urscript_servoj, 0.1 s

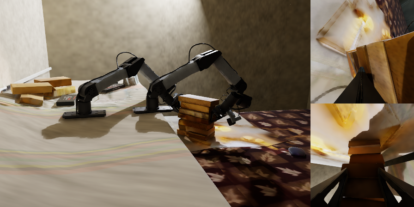R joints -90 151 107 -68 -27 47, 78 -550 128, 45 34 -82, -61 80 -1, 71. L joints -57 162 123 -21 34 -13, 251 -397 127, -24 -66 -71, -73 -36 59, 0. Camera -1151 50 559, 95 -19 -25, -20 -98 0
servoj([-1.5664, 2.6408, 1.8694, -1.1849, -0.4702, 0.8276]) # right
rq_move(72) # right
servoj([-0.9957, 2.8219, 2.1494, -0.3597, 0.5986, -0.2226]) # left
rq_move(255) # left

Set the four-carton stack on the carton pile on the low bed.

servoj([-1.5555, 2.6562, 1.8739, -1.1902, -0.4503, 0.8185]) # right
servoj([-1.0011, 2.8292, 2.1333, -0.3627, 0.6006, -0.2195]) # left
